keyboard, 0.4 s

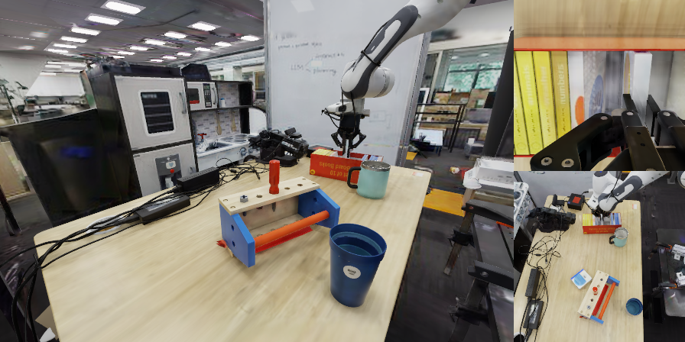R 365 243 854, 2 100 -2, 83 -2 -55, 14. Camera 342, -1 34 94, 100 1 0

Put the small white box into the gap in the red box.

> x14
